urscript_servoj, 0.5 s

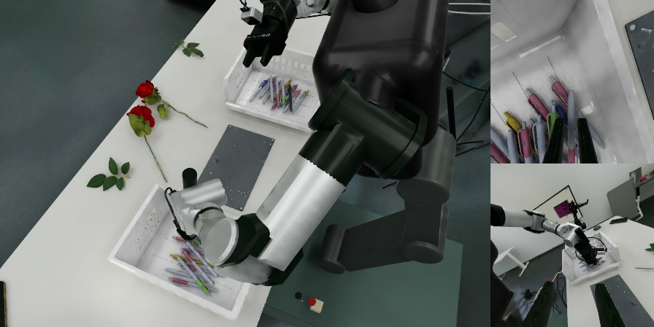R joints -13 -51 2 -125 -116 59 -127, 264 -81 386, 7 97 -23, 87 -18 -47, 47. L joints -38 58 -55 -90 48 50 70, 307 277 46, 15 -7 -99, -45 -90 -1, 15. Camera 38 609 1007, 19 -52 -84, -94 -35 0
servoj([-0.2355, -0.8984, 0.0361, -2.1821, -2.0173, 1.0234, -2.2097]) # right
rq_move(115) # right
servoj([-0.6562, 1.0137, -0.9541, -1.5787, 0.8373, 0.8665, 1.2256]) # left
rq_move(211) # left

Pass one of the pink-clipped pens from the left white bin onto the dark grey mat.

rq_move(119) # right
servoj([-0.6575, 0.9802, -0.9644, -1.5214, 0.8353, 0.8391, 1.2472]) # left
rq_move(213) # left
